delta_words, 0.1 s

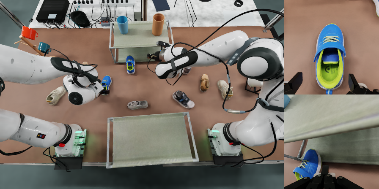R 39 811 621, -55 68 49, 83 52 21, 0. L -319 881 370, 5 86 50, 100 0 -10, 89. Camera 932, -1 94 35, 100 1 0

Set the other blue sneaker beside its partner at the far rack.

R right 0 tipaway 0 L right 5 down 20 away 11 tipaway 0
